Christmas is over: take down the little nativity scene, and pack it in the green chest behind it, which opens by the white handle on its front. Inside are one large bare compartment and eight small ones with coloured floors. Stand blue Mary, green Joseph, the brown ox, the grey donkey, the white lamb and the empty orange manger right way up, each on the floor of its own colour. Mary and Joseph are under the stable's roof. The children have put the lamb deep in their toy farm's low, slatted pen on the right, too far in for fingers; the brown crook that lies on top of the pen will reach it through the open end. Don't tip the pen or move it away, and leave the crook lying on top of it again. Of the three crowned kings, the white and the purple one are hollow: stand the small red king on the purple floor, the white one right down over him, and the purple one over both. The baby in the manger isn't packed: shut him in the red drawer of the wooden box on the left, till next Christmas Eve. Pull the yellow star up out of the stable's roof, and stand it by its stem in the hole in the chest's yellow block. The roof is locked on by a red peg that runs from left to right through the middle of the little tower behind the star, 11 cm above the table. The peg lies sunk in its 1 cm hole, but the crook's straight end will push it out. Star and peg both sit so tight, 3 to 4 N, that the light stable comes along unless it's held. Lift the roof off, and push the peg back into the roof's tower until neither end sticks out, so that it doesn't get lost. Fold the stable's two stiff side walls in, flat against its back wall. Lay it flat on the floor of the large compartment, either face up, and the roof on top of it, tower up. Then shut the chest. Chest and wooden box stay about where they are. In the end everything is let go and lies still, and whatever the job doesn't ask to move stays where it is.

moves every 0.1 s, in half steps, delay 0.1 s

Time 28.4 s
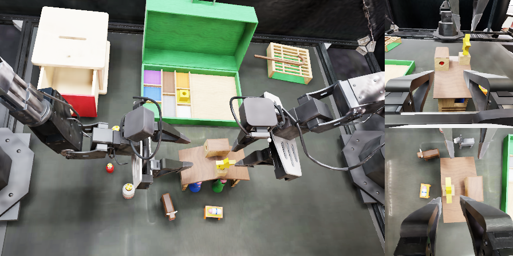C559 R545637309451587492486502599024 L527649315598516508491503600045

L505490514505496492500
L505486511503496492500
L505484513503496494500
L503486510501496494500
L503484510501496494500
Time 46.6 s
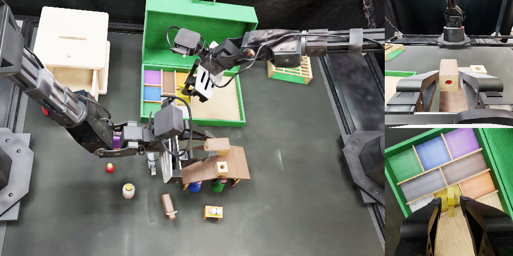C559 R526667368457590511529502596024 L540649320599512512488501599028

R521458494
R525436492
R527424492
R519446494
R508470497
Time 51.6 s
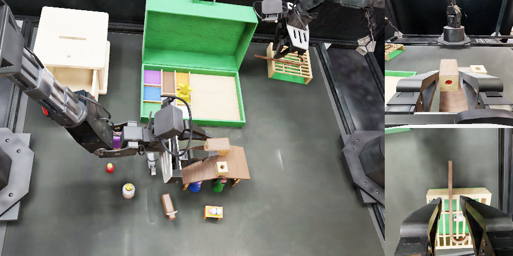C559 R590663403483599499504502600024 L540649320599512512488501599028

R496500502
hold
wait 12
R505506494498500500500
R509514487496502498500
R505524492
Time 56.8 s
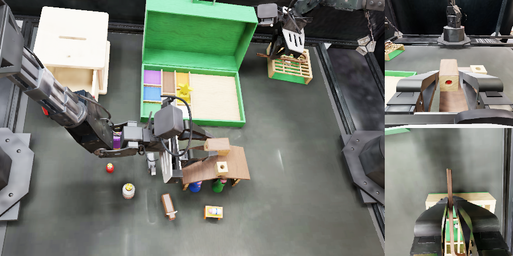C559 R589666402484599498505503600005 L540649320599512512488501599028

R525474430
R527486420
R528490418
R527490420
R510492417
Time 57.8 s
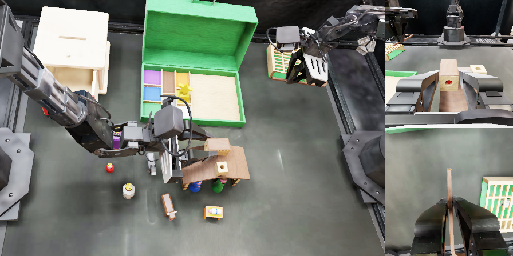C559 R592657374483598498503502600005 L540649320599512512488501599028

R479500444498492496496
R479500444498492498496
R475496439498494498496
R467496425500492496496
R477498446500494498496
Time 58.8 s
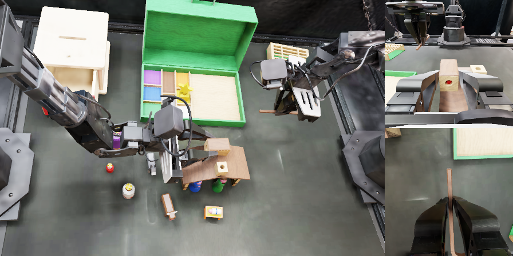C559 R578654346484599495493503600005 L540649320599512512488501599028

R469496445500494498496
R460494428500492498496
R473498447502494498496
R470498451502494498496
R470498455
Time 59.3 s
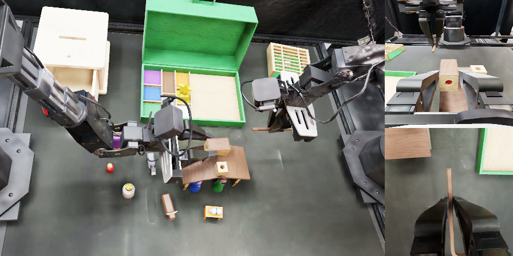C559 R572652334484599495489503599005 L540649320599512512488501599028

R468498451500494498496
R474500455502494498496
R481500470
R477504484
R477504490
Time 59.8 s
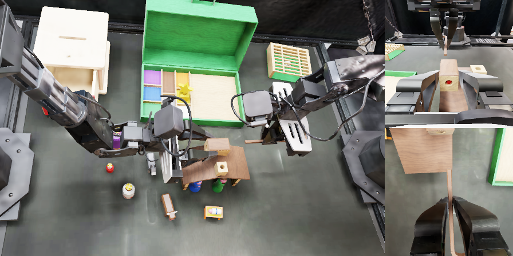C559 R567651326484599495487503599005 L540649320599512512488501599028

R477506492
R479506492
R481504492500498500496
R481504492
R481504492
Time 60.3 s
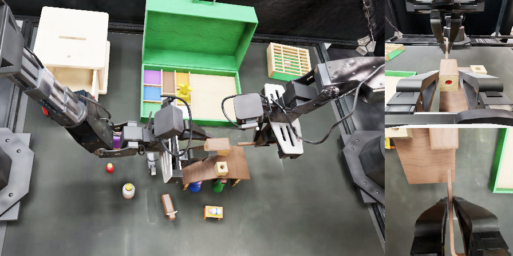C559 R563651325484599495487503599005 L540649320599512512488501599028

R485504493
R491504493
R495504493
R496502496
R496502496
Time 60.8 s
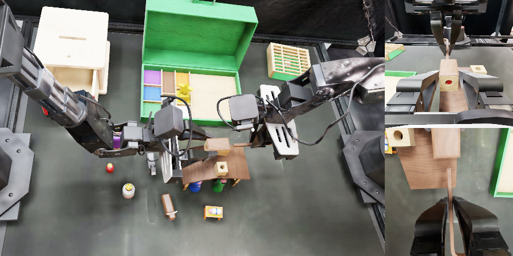C559 R561652324484599494486503599005 L540649320599512512488501599028

R496502496
R496502496
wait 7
R492500499
R482500498
R474500498
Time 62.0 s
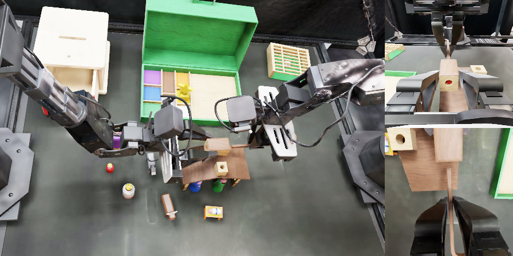C559 R560652323485599495486503599005 L540649320599512512488501599028

R470500497
R472498495
R474498496
R476498496
R486496501
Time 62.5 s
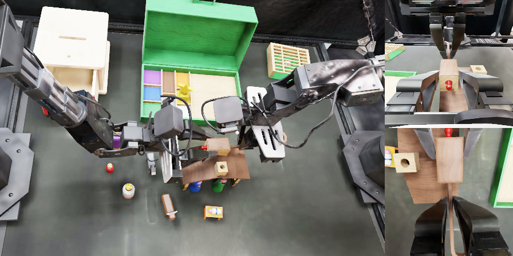C559 R554652323485599495486503599005 L540649320599512512488501599028

R488498499
R486498499
R482496498
R484498499
R490498499
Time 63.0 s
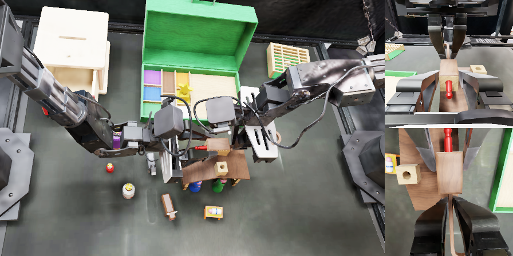C559 R551652322485599495486503599005 L540649320599512512488501599028

R496498500
R496496502
R496498502
hold
R496498502
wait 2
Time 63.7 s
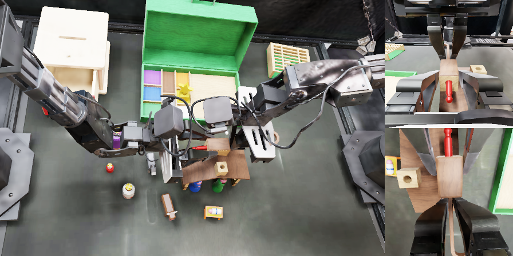C559 R550652322485599495486503599005 L540649320599512512488501599028

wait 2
R526498504
R550498507
R567498510
R573498513
R551500509
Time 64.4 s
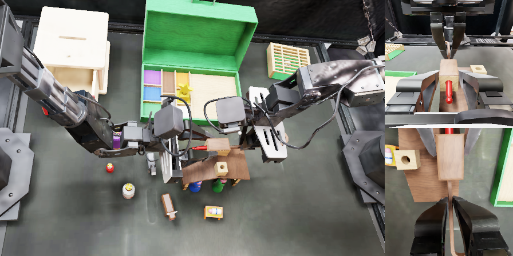C559 R556652323484599495486503599005 L540649320599512512488500599028

R528500505
R529504515502488496496
R538506522504478496496
R553508535507468495496 L500500500500500500514
R565514540507464493496 L502500500500500500513
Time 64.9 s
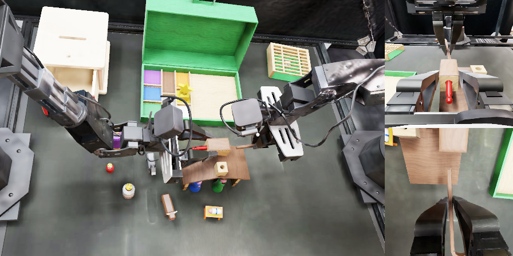C559 R563652325486599495476502597005 L540649320599512512488500599029

R568514542505460492496 L472492495500500498510
R571518541503460492496 L448478493
R571518541503460492496 L430472492501500494500
R571520541501460492496 L427470491501500492500
R571522541501460492496 L432460492501500494500
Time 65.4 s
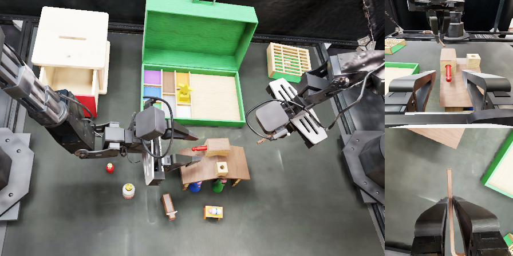C559 R574654332490599495449499586005 L532650319598515512488501599040

R573526541499460492496 L440448494501500494500
R573530539499460494496 L454436496
R575532537497460494496 L464432499
R573534535497460494496 L480452498
R575536535497460494496 L492476499
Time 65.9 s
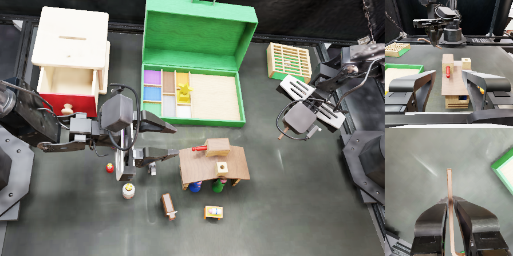C559 R587658341495600493422501563005 L519641317599513511488501599040

R575538535494460495496 L500490502
R575540535494460495496 L504492502
R575542535492462497496 L508492503
R575542533492462497496 L512494503
R555532517492478495496 L512498503
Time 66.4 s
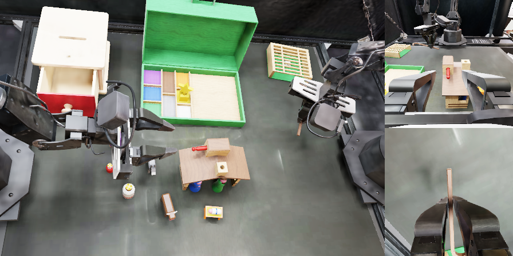C559 R601665350498599490405502533005 L517639317598513511488501599040

R549530513492480497496 L510494503
R549532511492476497496 L510488503
R553534513492478495496 L510488503
R542528506492488495496 L510490503
R532526501492492495496 L510488503
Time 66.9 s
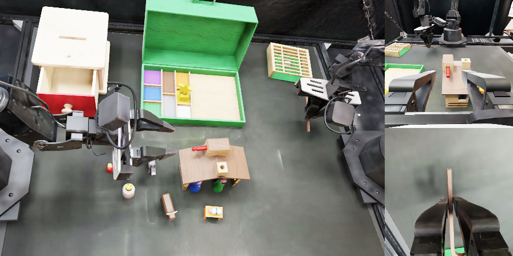C559 R609670356499599487401500511005 L518640317598513511488501599040

R528528503492496495496 L508490503
R526528502495498493496 L504494502
R524526500495498493496 L504496500
R522524498495496493496
R524524498493496493496
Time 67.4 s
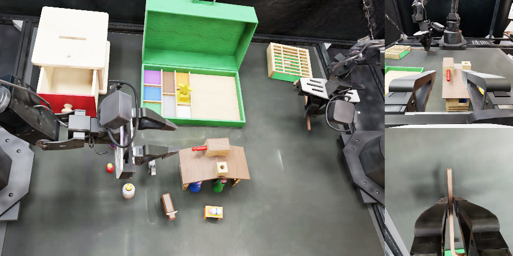C559 R611673359499599487400500508005 L519638317599512512488501599040

R524524500493498493496
R522522498494498495496
R519518494494500495496
R517512490494500495496
R517512488492500495496
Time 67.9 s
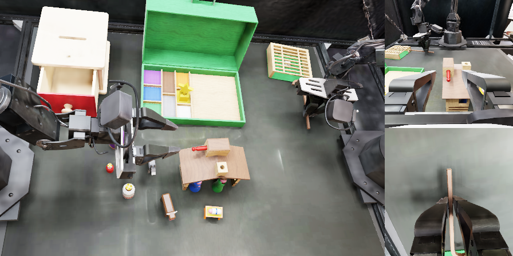C559 R612675361499599487400500506005 L519638317599512512488501599040

R517512488492500495496
R517512486495500493496
R515508487494500495496
R509504493
R504502496
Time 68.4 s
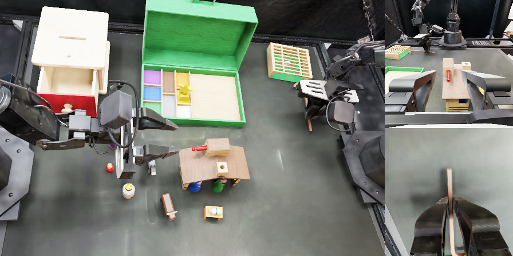C559 R614676360501599484400502506005 L519638317599512512488501599040

hold
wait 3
R503500516
R505500533
R505500555
R500496570
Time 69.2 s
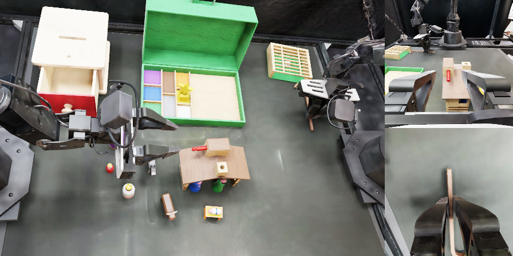C559 R616677362502598482400503506005 L519638317599512512488501599040

R499496574
R499494574
R499494552
R498494546500500502496
R498496546
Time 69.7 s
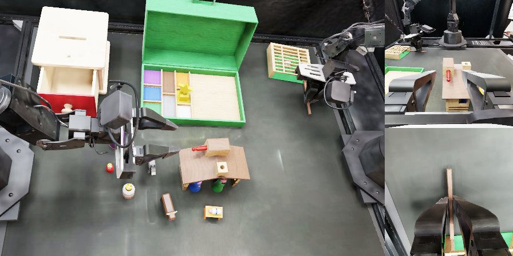C559 R616677375502598482400503506005 L519638317599512512488501599040

R498494548
R497494536
R497494530
R497494530
R497494530
